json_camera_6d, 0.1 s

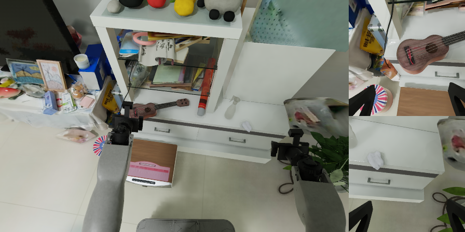R 492 123 775, 19 -31 93, 98 0 -20, 89. L -216 8 838, -7 -34 94, 99 11 12, 89. Base. Camera 1290, 0 -53 -85
{"right": {"position": [0.492, 0.123, 0.775], "rotation": [-0.059, -0.950, -0.307, 0.980, 0.003, -0.197], "gripper": 0.089}, "left": {"position": [-0.216, 0.008, 0.838], "rotation": [0.139, -0.935, -0.327, 0.987, 0.106, 0.117], "gripper": 0.089}, "base": [0.000, 0.000, 0.000]}

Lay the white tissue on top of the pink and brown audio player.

{"right": {"position": [0.503, 0.133, 0.769], "rotation": [-0.054, -0.951, -0.305, 0.979, 0.010, -0.203], "gripper": 0.089}, "left": {"position": [-0.216, 0.008, 0.838], "rotation": [0.139, -0.935, -0.327, 0.988, 0.105, 0.117], "gripper": 0.089}, "base": [0.007, 0.007, 0.009]}
